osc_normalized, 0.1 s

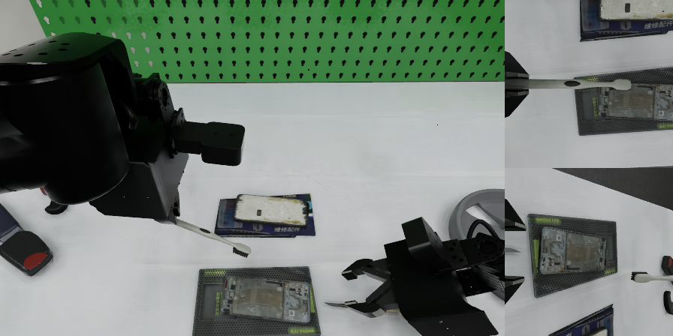R 351 -149 66, 9 79 -61, 99 -10 1, 45. L 418 147 194, -4 -3 -100, -99 10 4, 10. Camera 131 26 580, 70 -2 -71, -2 -100 1

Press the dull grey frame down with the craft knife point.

[-0.008, -0.033, 0.006, 0.022, 0.004, 0.003, 0.17, 0.000, 0.000, 0.000, 0.000, 0.000, 0.000, 0.95]
